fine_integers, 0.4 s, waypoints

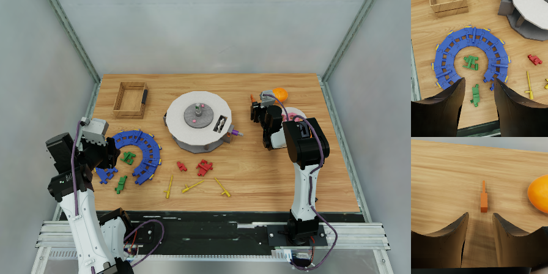R 543 -204 37, 96 22 -19, 22 -97 0, 37. L 225 330 218, 82 -18 -54, -22 -97 -2, 43. Camera -142 -3 941, 50 2 -86, 2 -100 -2
54308,-20376,3690,-23026,-2625,-19076,3698,22472,33012,21767,26591,-3111,14591,4304

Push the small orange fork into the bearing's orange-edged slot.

55327,-20755,3189,-22990,-2779,-19174,3750,22437,32879,21544,26510,-3246,14326,4416
